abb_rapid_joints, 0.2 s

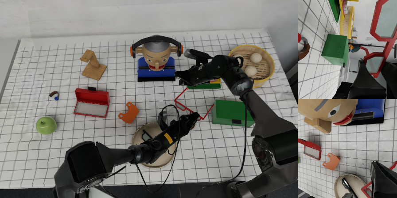R joints 14 101 -85 25 57 6, 399 -121 187, 27 43 -86, 3 -90 -44, 0. L joints -64 115 -54 -15 -50 -83, 265 -159 141, 58 -80 -16, 13 -11 99, 31. Camera 4 3 857, 44 1 -90, -3 -100 -3
T_ROB_R: MoveAbsJ [14.2,101.2,-85.3,25.2,57.3,6.4], vmax, fine, tool0;
T_ROB_R: g_MoveTo 0.0;
T_ROB_L: MoveAbsJ [-64.4,114.9,-54.0,-15.0,-49.6,-82.5], vmax, fine, tool0;
T_ROB_L: g_MoveTo 31.3;

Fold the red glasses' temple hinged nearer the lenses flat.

T_ROB_R: MoveAbsJ [15.0,102.4,-84.2,26.6,55.1,5.3], vmax, fine, tool0;
T_ROB_L: MoveAbsJ [-64.4,115.0,-54.0,-14.9,-49.7,-82.5], vmax, fine, tool0;
T_ROB_L: g_MoveTo 24.9;
